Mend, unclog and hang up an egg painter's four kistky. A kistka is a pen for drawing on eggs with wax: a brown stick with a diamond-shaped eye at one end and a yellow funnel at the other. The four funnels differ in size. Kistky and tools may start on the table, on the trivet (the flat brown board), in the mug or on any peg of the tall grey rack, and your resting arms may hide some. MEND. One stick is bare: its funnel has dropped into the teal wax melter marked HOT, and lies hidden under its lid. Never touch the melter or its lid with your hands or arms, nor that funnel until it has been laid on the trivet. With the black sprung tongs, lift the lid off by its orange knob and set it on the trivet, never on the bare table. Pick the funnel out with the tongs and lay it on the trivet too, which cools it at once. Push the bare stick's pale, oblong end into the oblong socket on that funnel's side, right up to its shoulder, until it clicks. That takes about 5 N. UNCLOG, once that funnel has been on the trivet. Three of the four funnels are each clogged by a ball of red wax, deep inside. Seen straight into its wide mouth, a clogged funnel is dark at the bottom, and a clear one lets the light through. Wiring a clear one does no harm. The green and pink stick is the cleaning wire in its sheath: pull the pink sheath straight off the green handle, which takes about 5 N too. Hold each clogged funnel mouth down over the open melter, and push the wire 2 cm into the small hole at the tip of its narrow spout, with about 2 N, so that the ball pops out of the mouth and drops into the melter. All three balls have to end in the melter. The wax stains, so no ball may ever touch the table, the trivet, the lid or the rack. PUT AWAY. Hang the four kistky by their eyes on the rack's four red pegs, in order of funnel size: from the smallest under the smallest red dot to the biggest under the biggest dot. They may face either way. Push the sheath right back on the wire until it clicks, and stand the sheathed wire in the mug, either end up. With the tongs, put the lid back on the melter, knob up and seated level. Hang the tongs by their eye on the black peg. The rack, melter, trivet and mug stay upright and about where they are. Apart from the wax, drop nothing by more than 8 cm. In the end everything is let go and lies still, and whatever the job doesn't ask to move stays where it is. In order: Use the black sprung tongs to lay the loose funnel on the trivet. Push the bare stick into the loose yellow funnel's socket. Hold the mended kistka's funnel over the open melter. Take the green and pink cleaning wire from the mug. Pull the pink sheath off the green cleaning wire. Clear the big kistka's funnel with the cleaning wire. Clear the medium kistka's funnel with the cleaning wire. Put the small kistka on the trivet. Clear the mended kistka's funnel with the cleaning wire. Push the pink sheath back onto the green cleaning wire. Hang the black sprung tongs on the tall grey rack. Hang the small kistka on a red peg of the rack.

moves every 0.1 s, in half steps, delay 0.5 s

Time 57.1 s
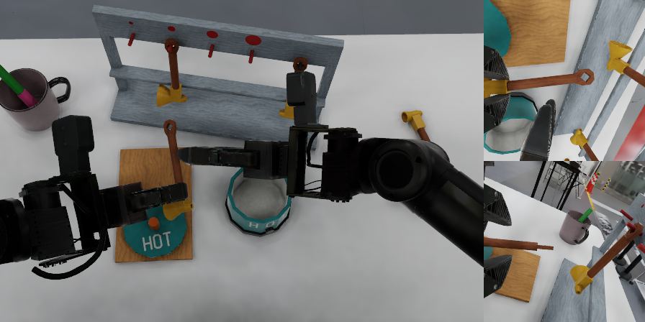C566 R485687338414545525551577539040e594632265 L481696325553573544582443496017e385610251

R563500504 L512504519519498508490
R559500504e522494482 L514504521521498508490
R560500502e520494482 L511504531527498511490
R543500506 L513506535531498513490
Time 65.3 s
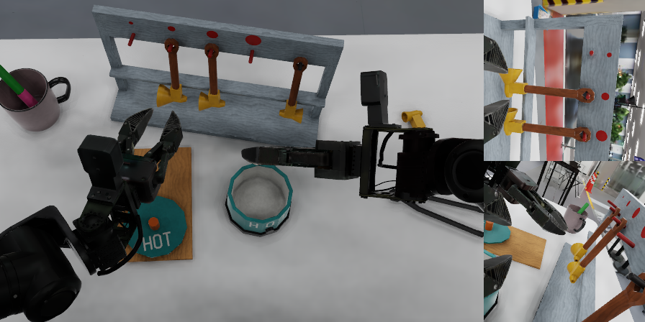C566 R507686338414545525551577539040e606626258 L468692361521530593597484483035e399630253

L453486511491496493500
L442494508485494491500e474480478
L421488514483492492500e470474477
L449488511489494495500
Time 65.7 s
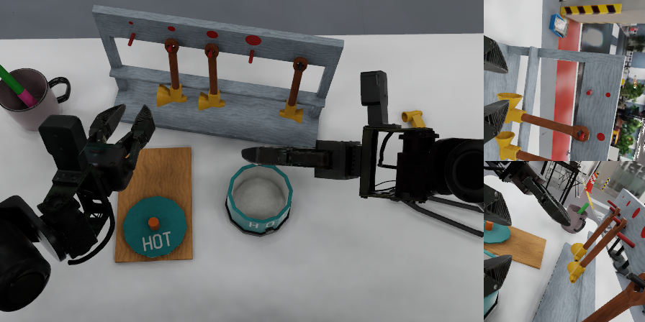C566 R507686338414545525551577539040e606626258 L455691363519539590597476490035e392624250

L451492509489494495500
L443494510485494491500
L419488516485492491500
L443488516491494495500
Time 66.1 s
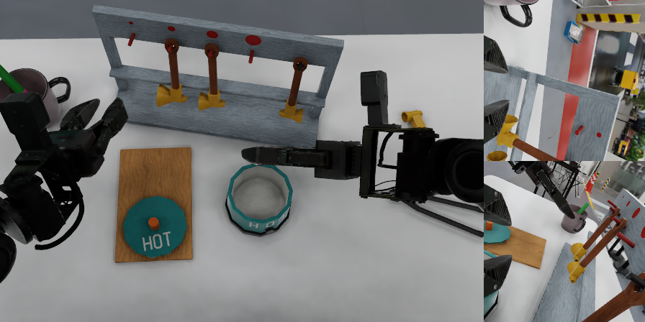C566 R507686338414545525551577539040e606626258 L445690364518546587595470496035e387619248

L445490513489494495500
L439494510485494491500
L415484518485490491500
L443488514489494495500
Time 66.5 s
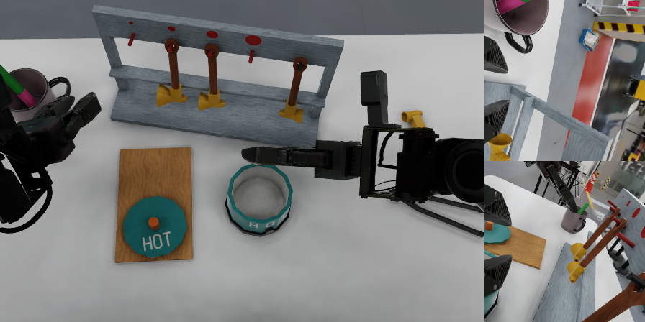C566 R507686338414545525551577539040e606626258 L432689366517554582593465504035e383614246

L447488513489494495500
L441494510485494493500
L429488517487492493500
L443488516491494495500
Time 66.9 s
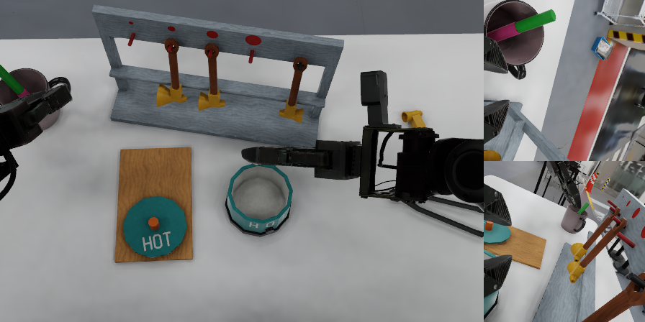C566 R507686338414545525551577539040e606626258 L421688368517562577591460512035e382610246

L459492510491496495500e505502510
L467494507492496497500e507504509
L469496509494496497500
L476500504496496496500
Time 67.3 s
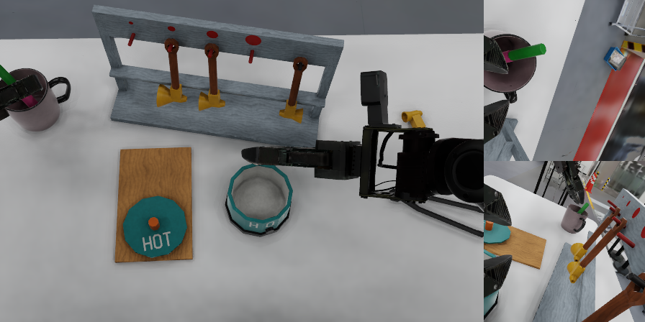C566 R507686338414545525551577539040e606626258 L411688369518568571589458518035e382608247

L480496506
L484498504496498498500
L484498504
L484496506496498498500
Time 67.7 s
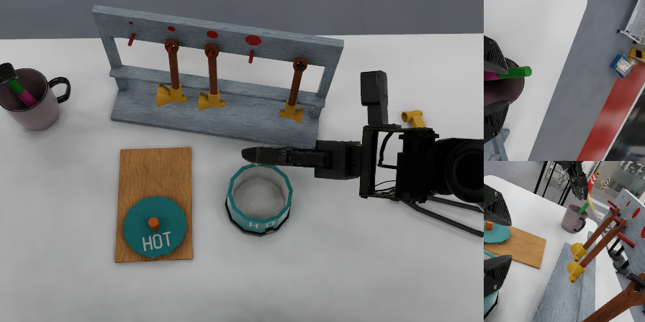C566 R507686338414545525551577539040e606626258 L403687371518571568587456523035e382607249

L484498504
L492498503
hold
hold
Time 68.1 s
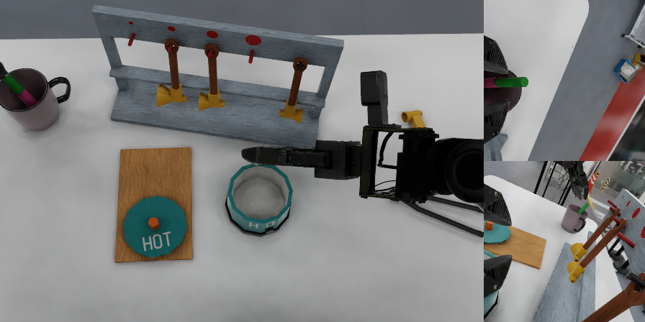C566 R507686338414545525551577539040e606626258 L401686371518573566586456525035e383607250

hold
R488500499508502497500 L505514508500496504500
R476502496516502494500 L510524517499490508500
R457504490525504490500 L518536520499492506500
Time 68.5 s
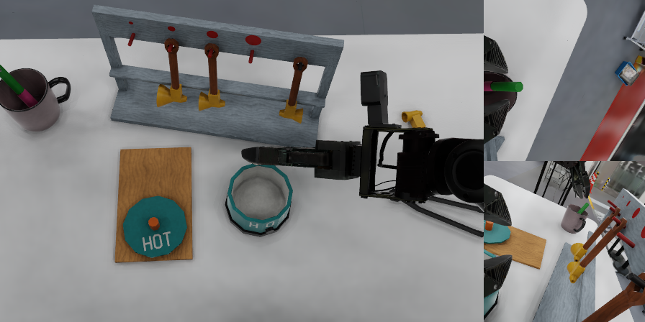C566 R507686338414545525551577539040e606627258 L399686372518573566586455526035e384607252

R447506489533506487500 L518536520498496504500
R436504480535504487500 L506534516
R434508480535504487500 L501528514
R434504482535504487500 L497516508500498502465
R434506480535506487500 L496508502500498502465
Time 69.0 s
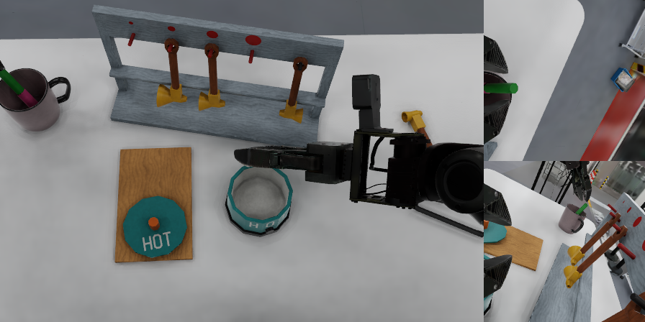C566 R503686339417546533556569545040e606629256 L401689375512573567586458530035e386608254

R432504483535506487500e460546482 L498504498500500500474
R432508479533504487500 L500504496498500500486
R434504484535506489500 L500506496498500500486
R434506484535506489500 L500504498500500500486
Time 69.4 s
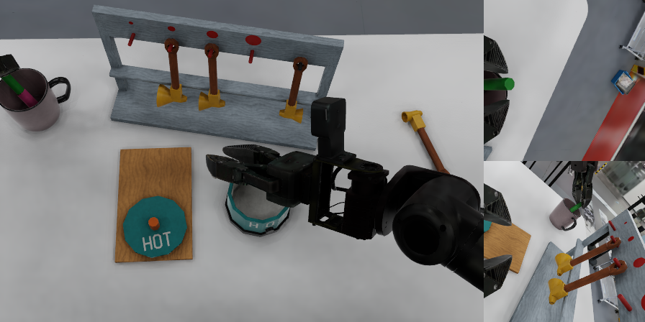C566 R490686337425543551566545559040e602636252 L402693379510574567586460532021e390611258

R440510482529504487500
R446510485527504487500 L500504498
R469504493516502494500 L500494498
R487508493 L500484498
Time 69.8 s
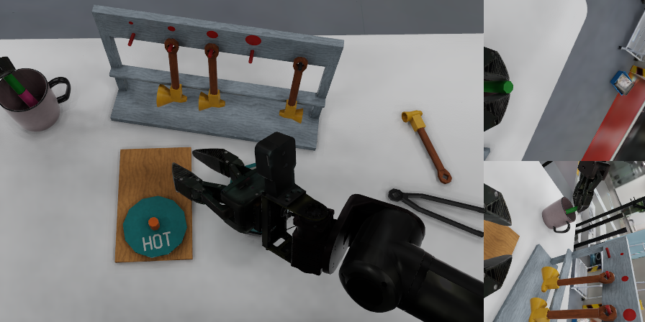C566 R477687336432534565573521565040e593644250 L401693378510574567586460532015e390611258

R504504502 L500456500
L500430504
L499412510
L501412508
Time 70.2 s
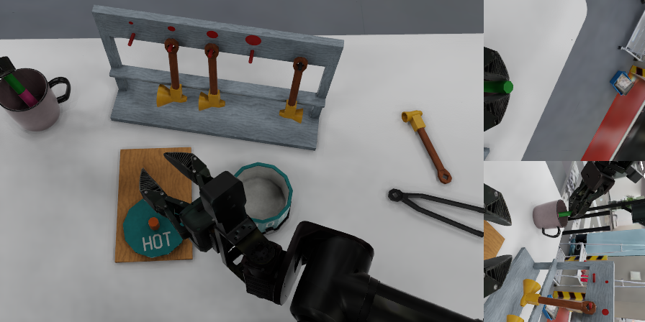C566 R468687333436528571575507565040e587648250 L401693378510574567586460532015e389610258

L501430508
L516438500502504498490
L533442489502510496490
L553458483504514496490e488498481
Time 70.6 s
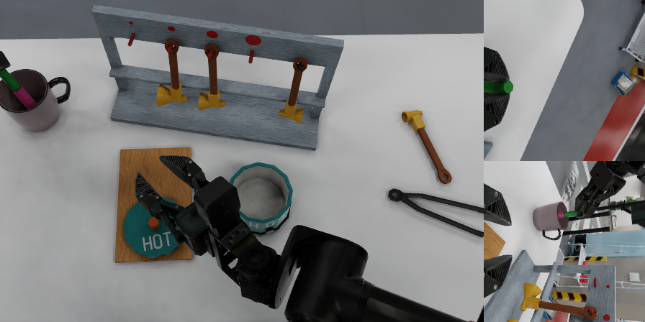C566 R468688333436528571575507565040e586649249 L401684377510575565586461532015e387607256

L562482476503516494490e490508481
L571500469501520492490
L544500480502512496490
L542500482502512496490
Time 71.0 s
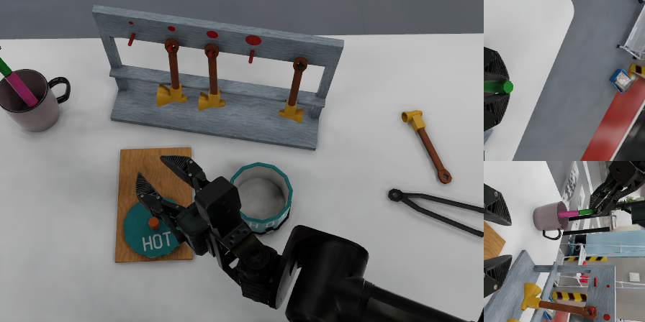C566 R469688333436528571575507565040e586648249 L406672376514575565587459528015e384604253

L556502474501514494490
L567504469499516494490
L546502479500512496490
L546502479501512494490
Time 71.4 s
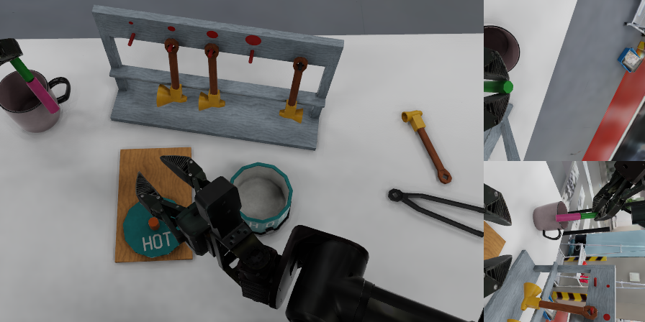C566 R469688333436528571575507565040e586648249 L417672370524573564588456518015e383604251

L558506474501514494490
L569510467499516494490
L546506479499512494490
L546506479499512494490
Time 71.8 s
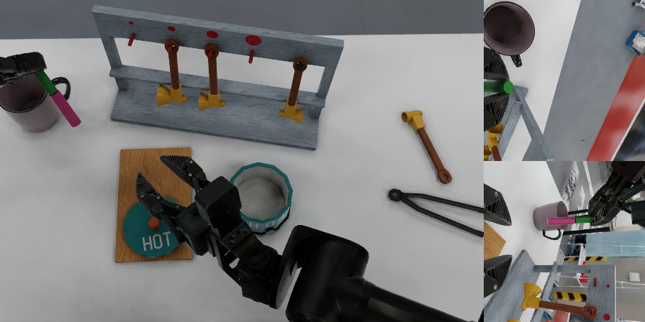C566 R469688333436528571575507565040e586648249 L428672366532572561587453510015e382605249

L554508477499514494490
L564510472499516494490e506520499
L552508477499512494490e506520499
L541502484501508494490
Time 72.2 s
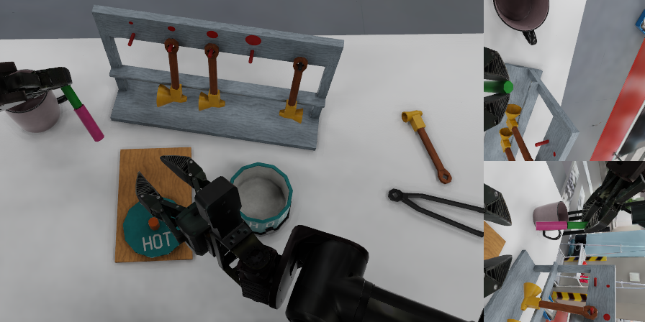C566 R469688333436528571575507565040e586648249 L438674361540571558586449502015e382606249

L531500489502508496490
L527500491502506496490
L523500494500504496490
L520500494500504498490
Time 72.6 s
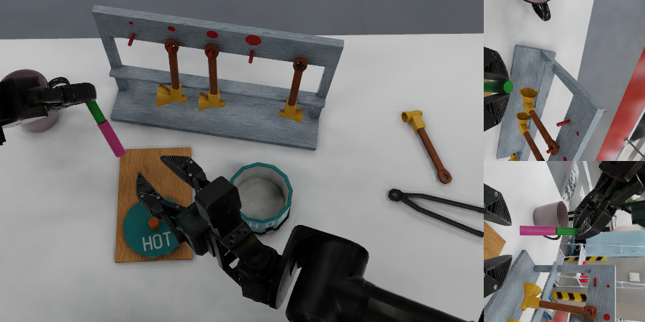C566 R469688333436528571575507565040e586648249 L449676355548570553584446495015e383608249

L518500494
L516498494500504498490
L516500494
L514500497502504498490
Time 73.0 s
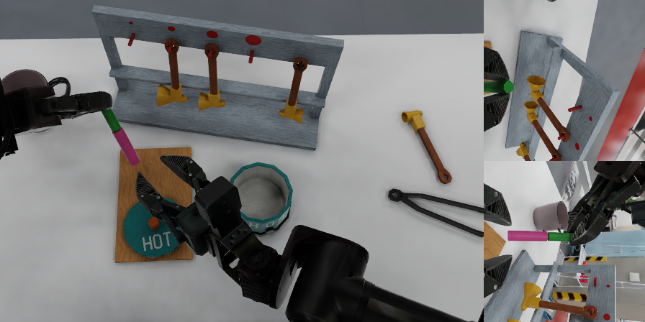C566 R469688333436528571575507565040e586648249 L453677353552569551583444491015e384609250

L510498499
L506500499
hold
hold
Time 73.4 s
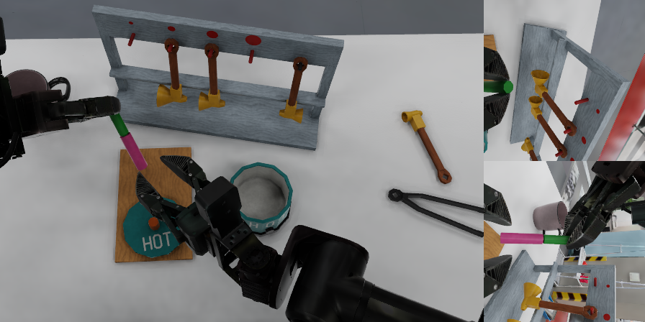C566 R469688333436528571575507565040e586648249 L456677352554569549582444490015e384610250

hold
hold
hold
hold
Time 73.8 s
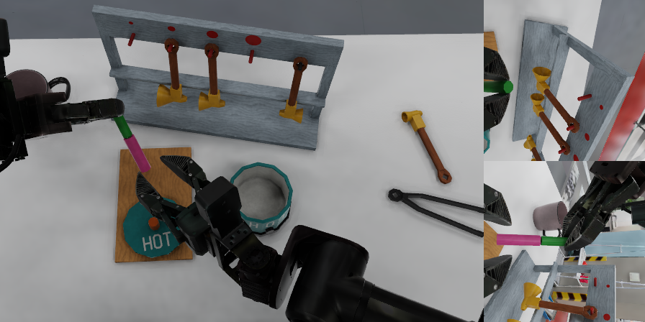C566 R469688333436528571575507565040e585649249 L457677352554568549581443489015e384610250

R494504505
R489506511502502502500
R480510520505502506500
R472516525503502506500
R474520525
R476510522500502502500
R482502522
R484504518
R491500511502500500461
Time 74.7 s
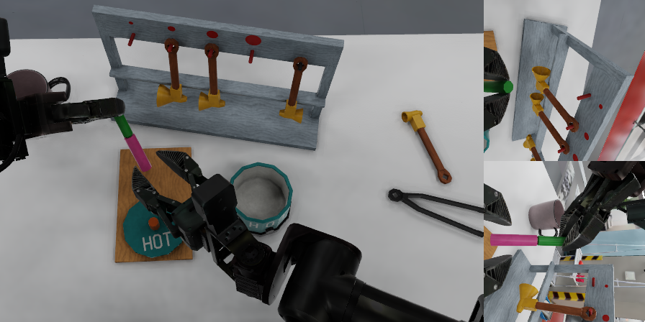C566 R466690337436525572576508565040e581650250 L457677352554568549581443489015e384610250

R494498505502500500461
R498498500500500500470
R498498500500500500485
R498498500500500500485
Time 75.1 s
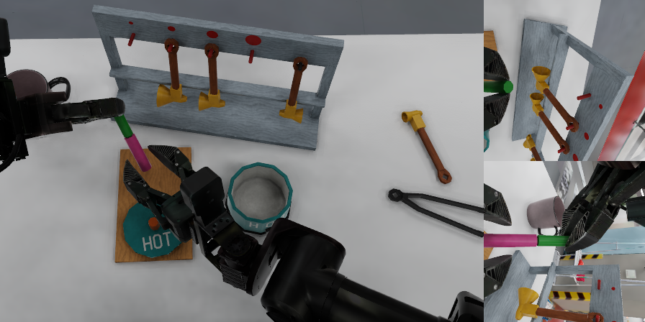C566 R462692341436525573576509564035e576651251 L457677352554568549581443488015e384610250

R498498500500500500485
R500502498 L498496502
R502504496 L496494504
R503510492 L495490507
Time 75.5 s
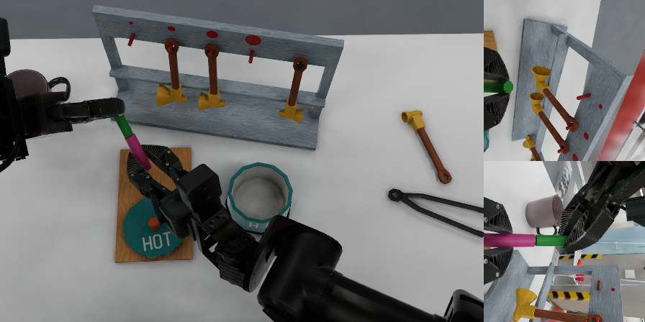C566 R462692341436525573576509564017e575651251 L457677352554568549582443488015e384610250

R507516487 L493486511
R510524483 L488478517
R514532481 L484474524
R514536481 L482472526
R507518487 L491484513
R505514489 L493486511
R507514489 L493486511
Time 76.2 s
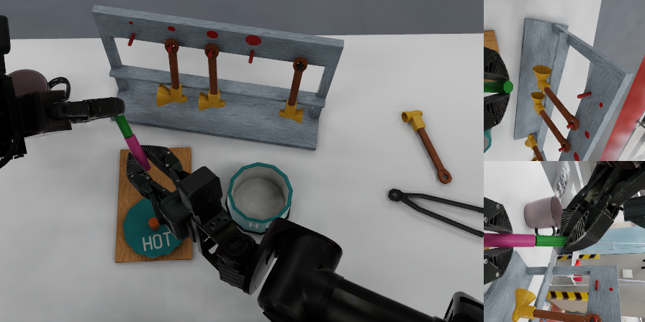C566 R463693340436524573576509564017e575652250 L456675353555568548581443488015e384609251

R509518489 L493482513
R507518487 L493484513
R505514489 L493486513
R503510494 L497490508
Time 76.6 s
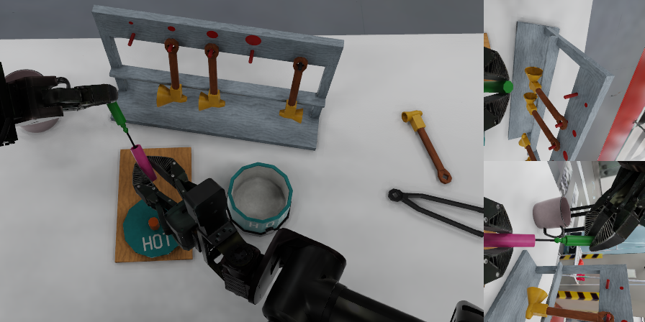C566 R464696338436524573577509564017e576652249 L454673355554568549582443488015e385608252

R502506496 L498494504
R502504496 L498496502
R502504496 L498496502
R502504498 L498496502
